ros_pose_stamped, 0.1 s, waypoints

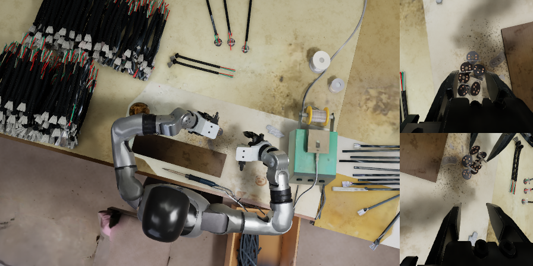R 269 -162 84, 28 57 -78, 87 20 46, 39. L 281 -38 53, 7 -52 -85, -97 16 -18, 41. Camera 112 -58 1452, 10 3 -99, 28 -96 0
right_pose: {position: {x: 0.2688, y: -0.1617, z: 0.0842}, orientation: {x: -0.538, y: -0.774, z: -0.331, w: 0.050}}
right_gripper: {position: 0.0391}
left_pose: {position: {x: 0.2807, y: -0.0376, z: 0.0529}, orientation: {x: 0.605, y: -0.748, z: 0.233, w: 0.142}}
left_gripper: {position: 0.0409}

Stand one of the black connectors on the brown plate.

right_pose: {position: {x: 0.2638, y: -0.1735, z: 0.0862}, orientation: {x: -0.536, y: -0.773, z: -0.337, w: 0.050}}
right_gripper: {position: 0.0386}
left_pose: {position: {x: 0.2840, y: -0.0492, z: 0.0469}, orientation: {x: 0.612, y: -0.746, z: 0.197, w: 0.173}}
left_gripper: {position: 0.0402}
